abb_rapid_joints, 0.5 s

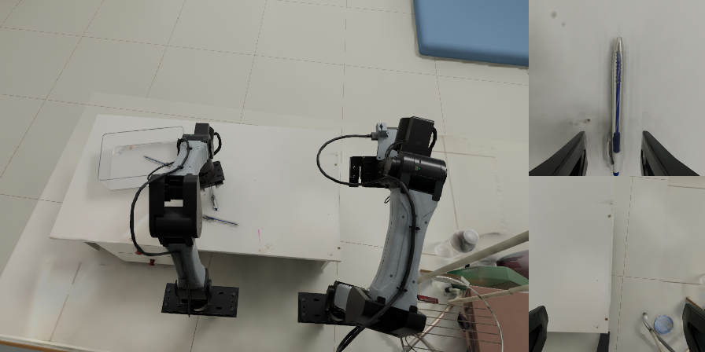R joints -12 77 98 -83 -6 -12, 278 -229 577, 48 1 -88, 4 -100 1, 98. L joints 3 109 75 -56 0 -18, 340 209 310, 0 0 -100, 35 -93 0, 41. Camera -104 16 1258, 46 2 -89, 6 -100 1
T_ROB_R: MoveAbsJ [-11.7,76.8,98.3,-83.4,-6.1,-12.2], vmax, fine, tool0;
T_ROB_R: g_MoveTo 98.2;
T_ROB_L: MoveAbsJ [2.9,108.5,74.6,-56.2,0.3,-17.6], vmax, fine, tool0;
T_ROB_L: g_MoveTo 40.6;

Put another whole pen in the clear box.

T_ROB_L: MoveAbsJ [2.3,108.8,72.2,-53.1,0.0,-17.2], vmax, fine, tool0;
T_ROB_L: g_MoveTo 41.3;
